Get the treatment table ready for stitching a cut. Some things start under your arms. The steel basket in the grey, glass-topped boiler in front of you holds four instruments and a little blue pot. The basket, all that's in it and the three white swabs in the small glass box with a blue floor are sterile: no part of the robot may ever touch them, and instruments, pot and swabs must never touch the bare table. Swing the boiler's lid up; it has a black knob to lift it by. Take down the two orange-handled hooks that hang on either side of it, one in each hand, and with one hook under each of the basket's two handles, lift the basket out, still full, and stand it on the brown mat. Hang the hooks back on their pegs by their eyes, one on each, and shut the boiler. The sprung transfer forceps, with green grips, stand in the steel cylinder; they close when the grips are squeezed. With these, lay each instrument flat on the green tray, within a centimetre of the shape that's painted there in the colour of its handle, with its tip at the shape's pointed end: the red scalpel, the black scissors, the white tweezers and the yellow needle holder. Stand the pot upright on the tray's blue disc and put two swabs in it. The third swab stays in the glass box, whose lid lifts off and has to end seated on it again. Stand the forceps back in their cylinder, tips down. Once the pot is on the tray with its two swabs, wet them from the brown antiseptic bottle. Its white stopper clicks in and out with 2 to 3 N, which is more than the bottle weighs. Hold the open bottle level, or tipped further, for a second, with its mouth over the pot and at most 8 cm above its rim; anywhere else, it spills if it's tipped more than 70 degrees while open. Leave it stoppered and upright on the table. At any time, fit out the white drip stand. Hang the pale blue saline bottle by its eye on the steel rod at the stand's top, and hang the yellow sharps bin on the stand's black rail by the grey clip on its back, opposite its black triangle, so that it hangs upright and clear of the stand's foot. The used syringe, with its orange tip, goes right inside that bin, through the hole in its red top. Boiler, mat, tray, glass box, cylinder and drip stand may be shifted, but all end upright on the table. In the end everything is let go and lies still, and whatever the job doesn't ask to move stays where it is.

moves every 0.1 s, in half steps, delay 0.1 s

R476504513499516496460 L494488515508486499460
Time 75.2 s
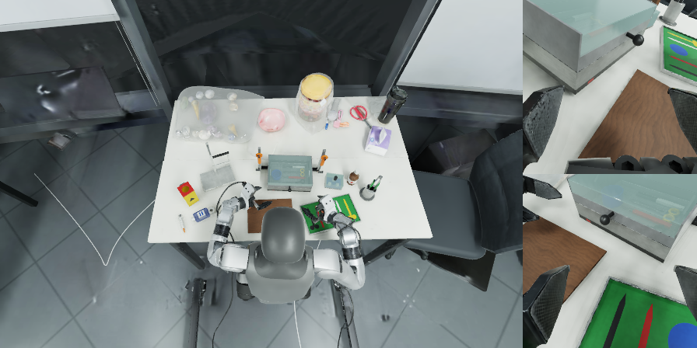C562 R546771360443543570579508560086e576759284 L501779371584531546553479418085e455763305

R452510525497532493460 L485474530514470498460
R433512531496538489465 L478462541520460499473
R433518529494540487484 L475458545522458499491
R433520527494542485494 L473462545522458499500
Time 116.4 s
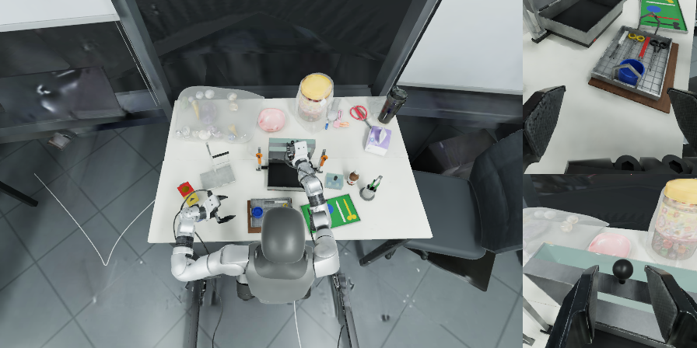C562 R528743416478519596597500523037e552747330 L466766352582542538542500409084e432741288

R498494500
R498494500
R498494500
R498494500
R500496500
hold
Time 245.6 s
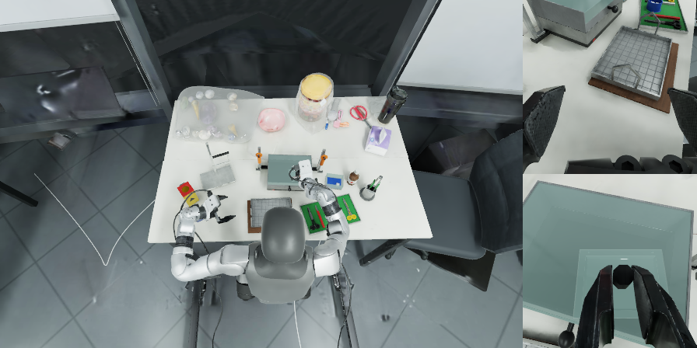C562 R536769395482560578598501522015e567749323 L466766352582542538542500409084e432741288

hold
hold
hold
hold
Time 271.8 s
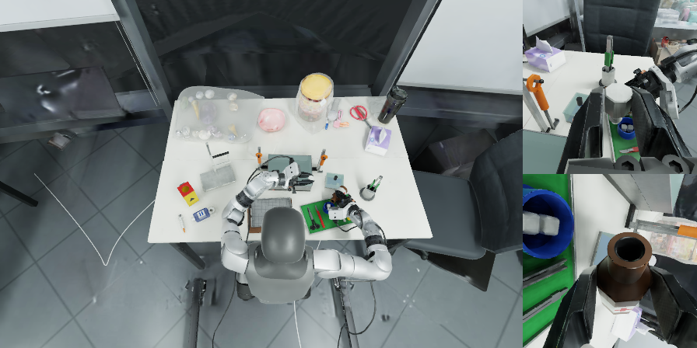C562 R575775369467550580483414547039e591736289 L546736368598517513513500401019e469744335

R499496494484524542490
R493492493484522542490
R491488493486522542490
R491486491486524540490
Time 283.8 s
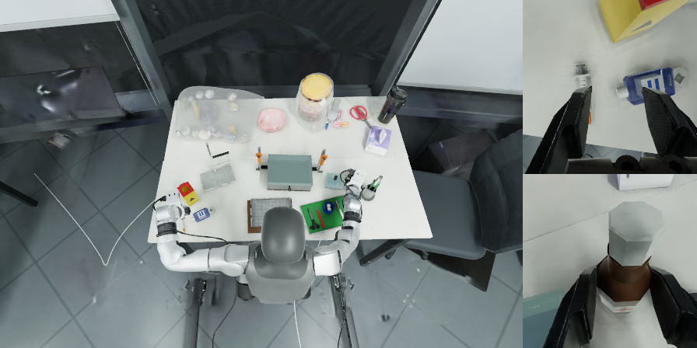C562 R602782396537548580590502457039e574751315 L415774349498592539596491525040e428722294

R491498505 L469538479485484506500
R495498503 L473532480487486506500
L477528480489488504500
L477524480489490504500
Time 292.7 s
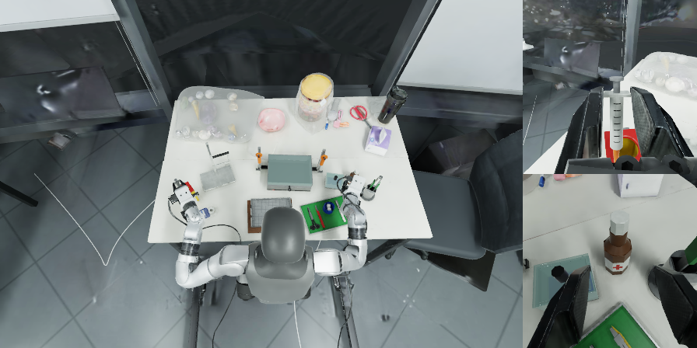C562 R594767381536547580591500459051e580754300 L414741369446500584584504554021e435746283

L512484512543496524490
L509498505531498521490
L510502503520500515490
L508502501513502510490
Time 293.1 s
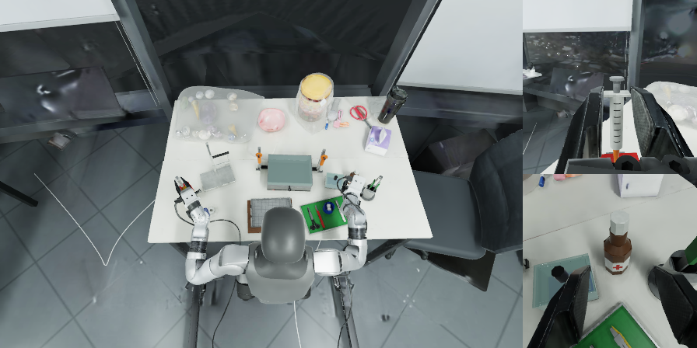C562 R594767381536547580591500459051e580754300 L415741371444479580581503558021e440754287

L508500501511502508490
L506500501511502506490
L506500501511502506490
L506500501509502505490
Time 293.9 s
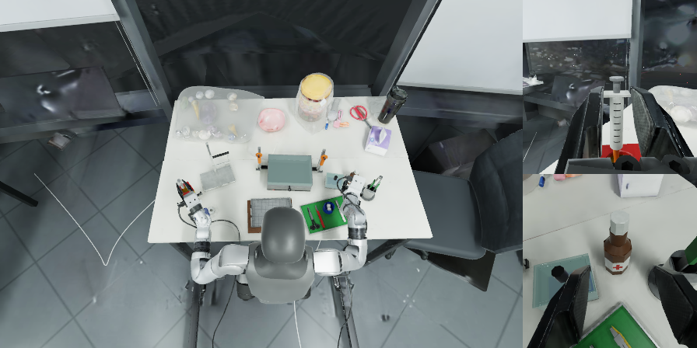C562 R594767381536547580591500459051e580754300 L415746370444472578581503559021e444758288

L508484503506504503490
L506484503506502501490
L504486501
L502490500
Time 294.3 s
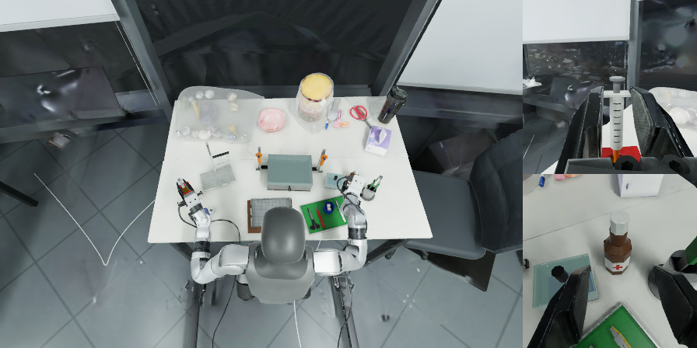C562 R594767381536547580591500459051e580754300 L416745371445470578582503558021e444758288

L500496500
hold
hold
hold
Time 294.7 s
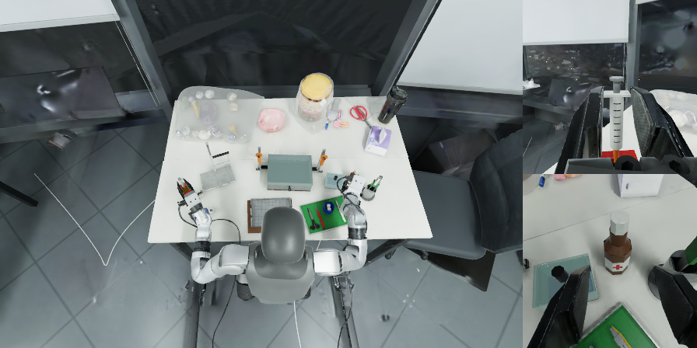C562 R594767381536547580591500459051e580754300 L416744371446470578582502558021e444758288

hold
L500514498
L502528498502500502490
L504540501
L506544503
L506534501
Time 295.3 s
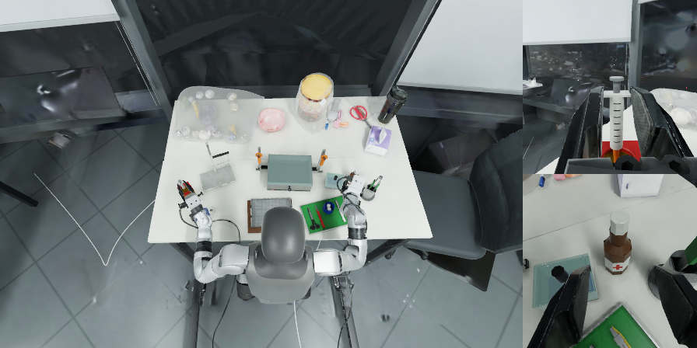C562 R594767381536547580591500459051e580754300 L415749371445469577581502559021e446760289

L506530501
L506526503
L506524503
L506522503
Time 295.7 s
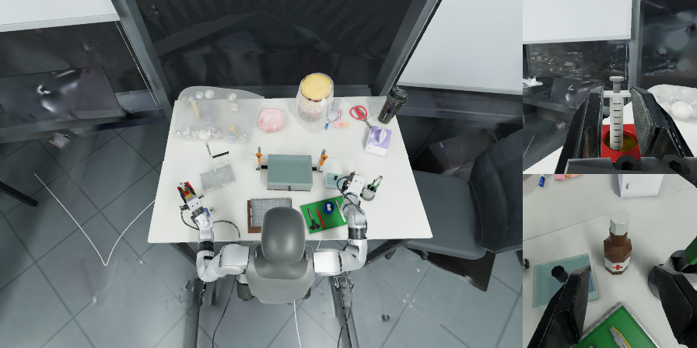C562 R594767381536547580591500459051e580754300 L415754370445468577581502559021e448761290

L508520503
L508514503
L508514501
L508516501
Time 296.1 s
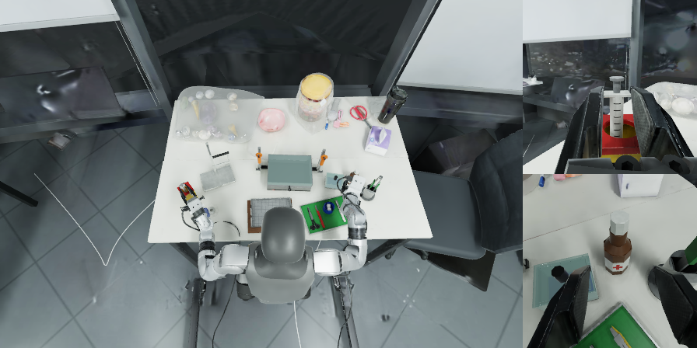C562 R594767381536547580591500459051e580754300 L415756370445468577581503559021e449762291

L508516503
L508510503
L508504503
L508502503
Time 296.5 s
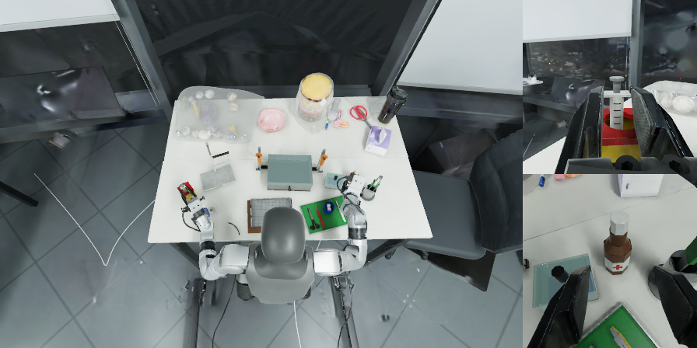C562 R594767381536547580591500459051e580754300 L415758370445468577581503559021e450762292

L508504503
L508504503
L506502501
hold
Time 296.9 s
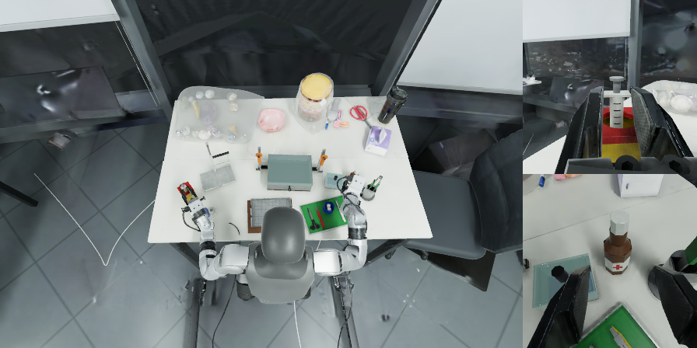C562 R594767381536547580591500459051e580754300 L416758371445468578581503558021e450762292

hold
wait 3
L498502502
L497504504
L497504504
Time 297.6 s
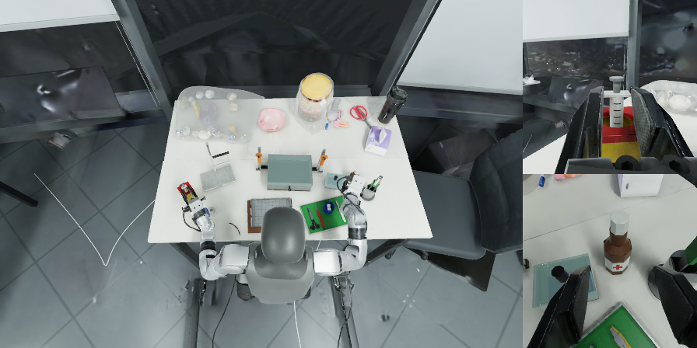C562 R594767381536547580591500459051e580754300 L416758371446468578582503558021e450763292

hold
L500500502500500500540
L500500502500500500540
L500500502500500500540
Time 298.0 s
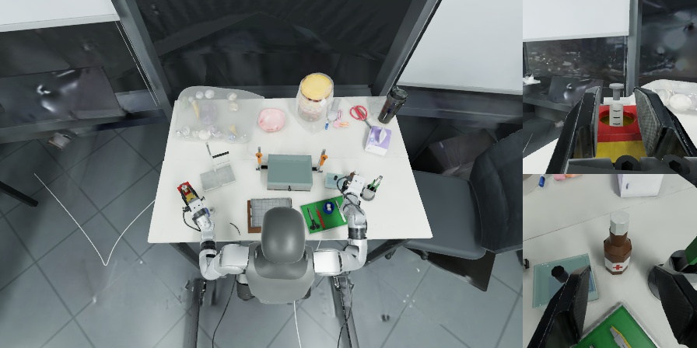C562 R594767381536547580591500459051e580754300 L416759371446468578582503558036e450763292

L500500500500500500529
L500500500500500500515
L500500500500500500506
hold
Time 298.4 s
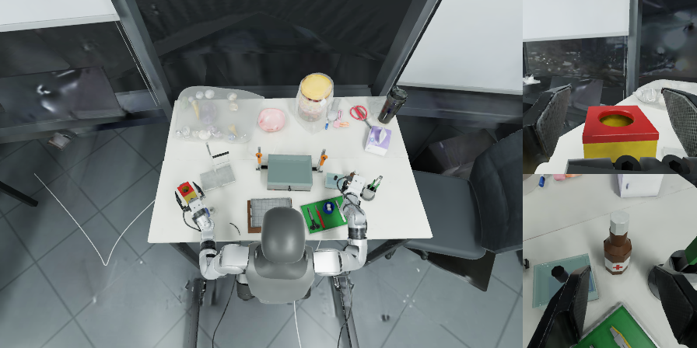C562 R594767381536547580591500459051e580754300 L416759371446468578582503558074e450763292

hold
hold
hold
hold
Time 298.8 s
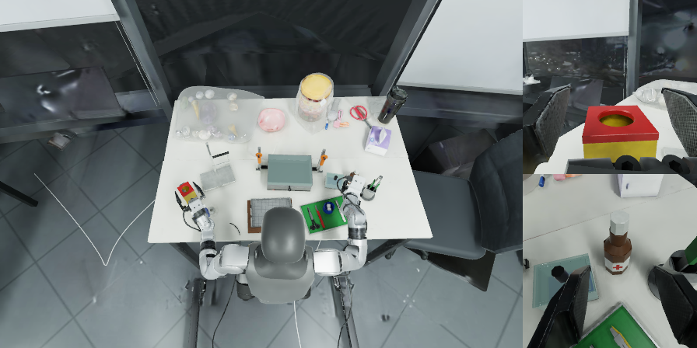C562 R594767381536547580591500459051e580754300 L416759371446468578582503558074e450763292

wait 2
L498514502489498492500
L495528505480498483500
L495540507471496476500
L493542507471496476500
L493542507469496475500
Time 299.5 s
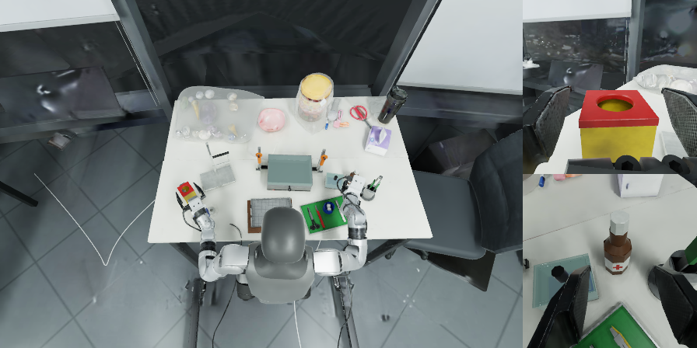C562 R594767381536547580591500459051e580754300 L416763372443483580581502558074e449762290

L493540505471496478500
L495526503480496485500
L494524501484496487500
L494520501484498487500
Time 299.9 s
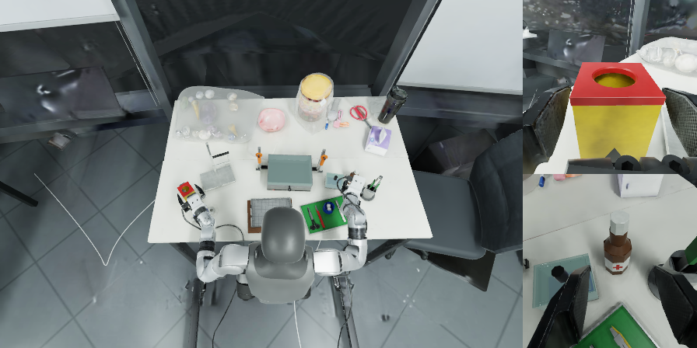C562 R594767381536547580591500459051e580754300 L416770373441501580580501559074e447761290

L494518501486498488500
L494514501487496490500
L492508499491496493500
L492506501491498493500
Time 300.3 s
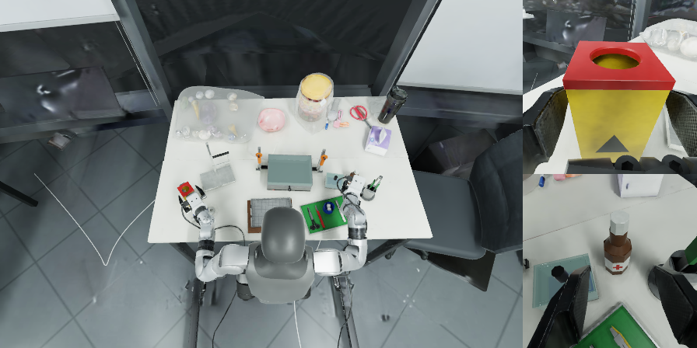C562 R594767381536547580591500459051e580754300 L416774373441513579580500560074e446760290

L492508501491498493500
L492510501491496493500
L492502501494496497500
L492496499
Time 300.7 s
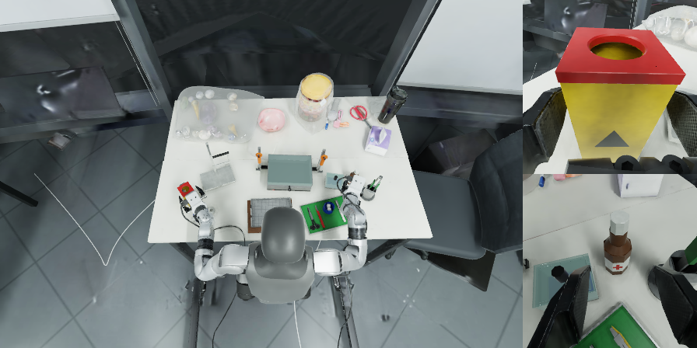C562 R594767381536547580591500459051e580754300 L415776374441520578580500560074e445759291

L492494499500498500465
L494492499502498500465
L494494499502498500477
L496494499502500502489
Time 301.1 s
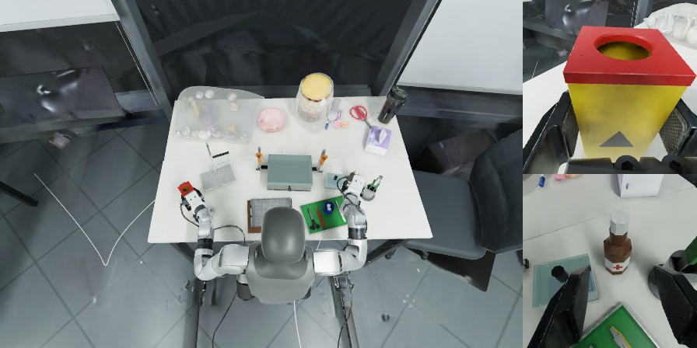C562 R594767381536547580591500459051e580754300 L415776374440521578579500561052e445759291

L496494499502500500488
L498496500500500500488
L498496500
hold
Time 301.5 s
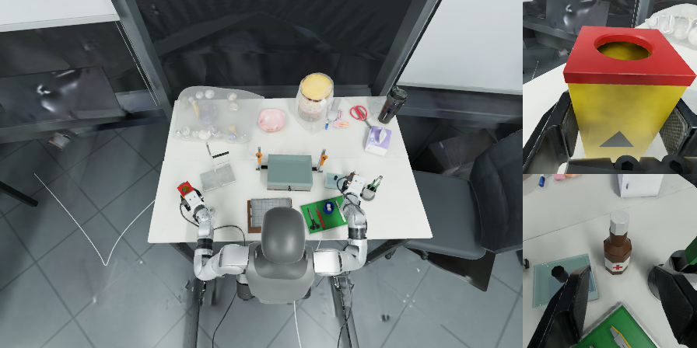C562 R594767381536547580591500459051e580754300 L415776373440521577579500561052e445759291

hold
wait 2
L509466505
L519434511500504500490
L543436522500508500490
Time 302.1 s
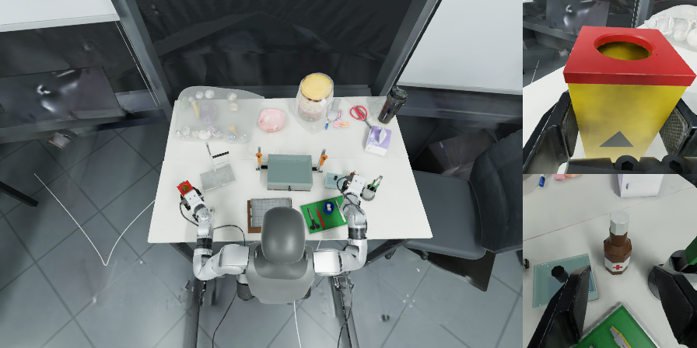C562 R594767381536547580591500459051e580754300 L415772374440521578579500561052e444758291

L564460532498512498490
L575480537496514497490
L579488538494516497490
L577490538494514497490
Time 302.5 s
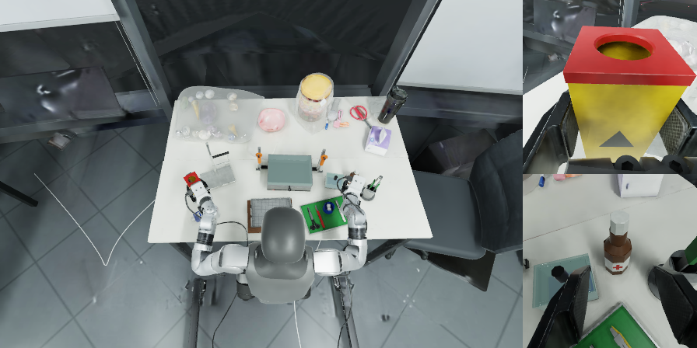C562 R594767381536547580591500459051e580754300 L425764380446521582583500555052e443757296

L579494538494514497490
L555502522494510497490
L555500522496510499490
L562494529496512499490
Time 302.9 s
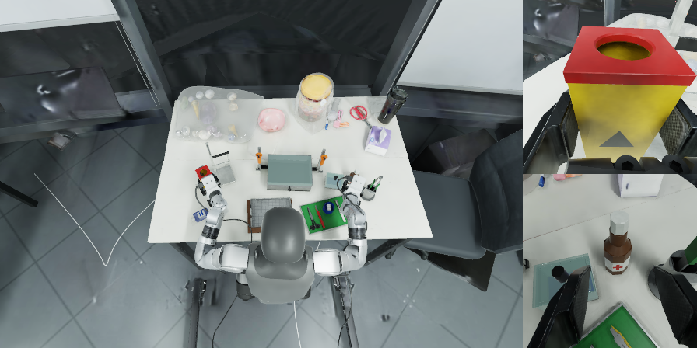C562 R594767381536547580591500459051e580754300 L436762385452523585587500549052e445757303

L579488540496516497490
L553498524496510499490
L551504522494510499490
L549498523496508499490
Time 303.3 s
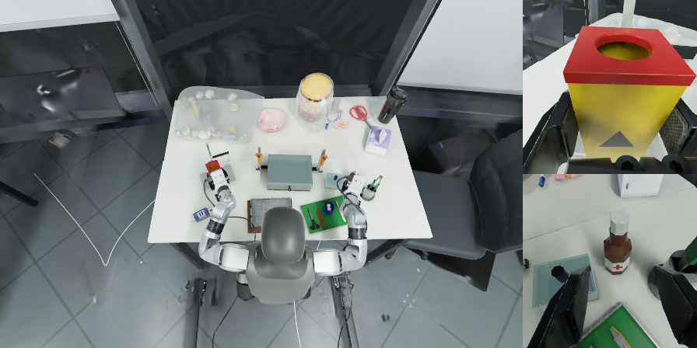C562 R594767381536547580591500459051e580754300 L446759390458524588590500543052e448757309

L556492530496510497490
L547498523496508497490
L540500520496508499490
L529502512498506500490
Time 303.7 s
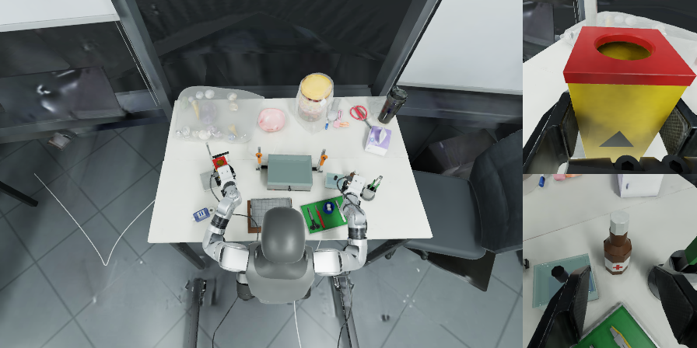C562 R594767381536547580591500459051e580754300 L453758394462525589592500539052e451757313

L518500517
L514500518
L511498522
L511498522
